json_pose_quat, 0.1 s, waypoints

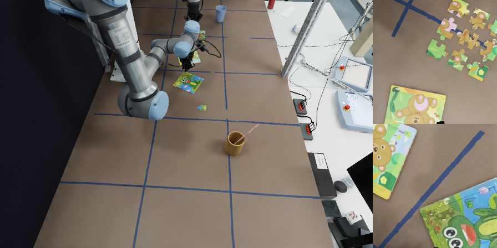R 339 -82 87, -13 10 -99, 64 -76 -16, 21. L 376 228 179, 0 0 -100, 90 44 0, 0. Camera 408 -1134 1004, -3 57 -82, 100 5 0
{"right": {"position": [0.339, -0.082, 0.087], "rotation": [0.068, -0.936, -0.343, 0.045], "gripper": 0.021}, "left": {"position": [0.376, 0.228, 0.179], "rotation": [0.001, -0.528, -0.849, 0.000], "gripper": 0.000}}

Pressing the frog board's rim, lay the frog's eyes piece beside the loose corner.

{"right": {"position": [0.323, -0.129, 0.104], "rotation": [0.020, -0.875, -0.483, 0.010]}, "left": {"position": [0.376, 0.227, 0.179], "rotation": [0.001, -0.533, -0.846, 0.000]}}
